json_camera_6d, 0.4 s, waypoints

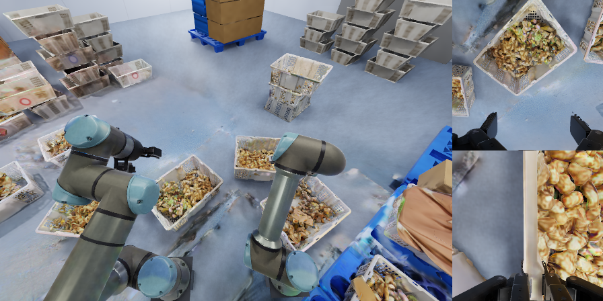R 376 160 1254, 1 63 78, 10 -77 62, 15. L -314 22 674, -2 21 98, -100 1 -3, 88. Camera 1238, -1 -63 -78
{"right": {"position": [0.376, 0.160, 1.254], "rotation": [-0.995, -0.074, 0.070, 0.101, -0.775, 0.624], "gripper": 0.015}, "left": {"position": [-0.314, 0.022, 0.674], "rotation": [0.017, 0.978, -0.207, -1.000, 0.012, -0.027], "gripper": 0.088}}

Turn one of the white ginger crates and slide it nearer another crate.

{"right": {"position": [0.385, 0.157, 1.256], "rotation": [-0.997, -0.057, 0.056, 0.080, -0.776, 0.626], "gripper": 0.000}, "left": {"position": [-0.314, 0.022, 0.674], "rotation": [0.017, 0.978, -0.207, -1.000, 0.012, -0.026], "gripper": 0.088}}
